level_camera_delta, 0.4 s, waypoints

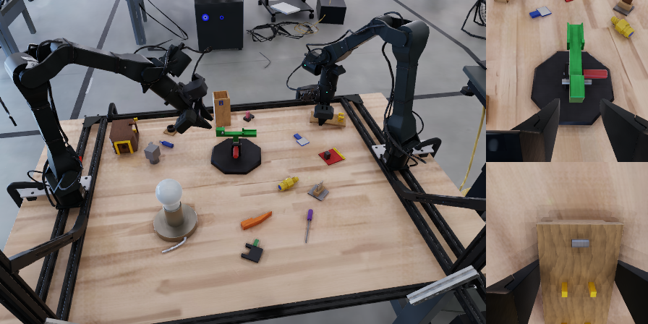R 278 711 983, -1 100 1, 21 0 98, 60. L -101 589 793, 70 72 -2, -2 0 -100, 34. Camera 726, 0 69 73, 100 0 0

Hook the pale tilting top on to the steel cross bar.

R500500500500500500459 L500500500500500500501
